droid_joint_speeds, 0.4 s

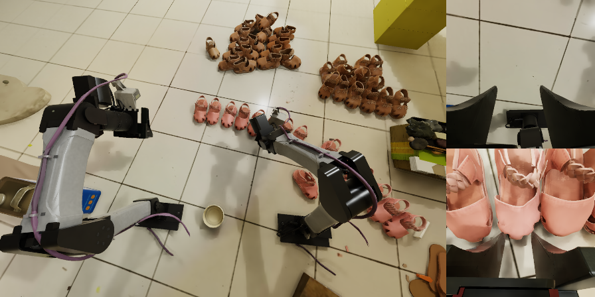R joints 32 109 66 -21 33 48, 380 -155 30, 60 -27 -75, -40 -92 1, 41. L joints 10 78 82 -68 5 9, 278 350 228, 45 0 -89, -1 -100 0, 68. Camera 57 4 728, 34 7 -94, 9 -100 -4

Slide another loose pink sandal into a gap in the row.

[0.00, 0.00, 0.00, 0.00, 0.00, 0.00, 0.53, 0.00, 0.00, 0.00, 0.00, 0.00, 0.00, 0.21]
